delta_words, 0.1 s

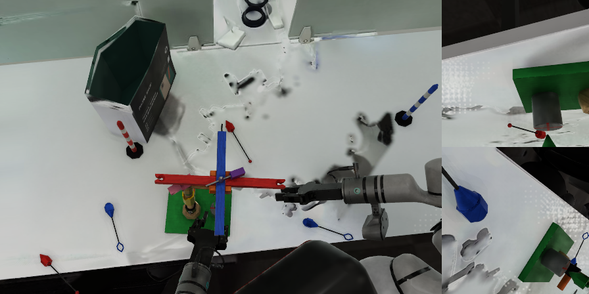R 147 907 233, -86 50 8, -46 -71 -53, 34. L -17 916 173, 21 50 84, -97 0 25, 34. Camera 1017, 0 93 36, 100 0 0

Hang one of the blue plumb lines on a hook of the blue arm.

R right 14 down 7 near 8 tipaway 8 ccw 4 tipright 5 open 1 L up 2 away 1 tipaway 1 open 1
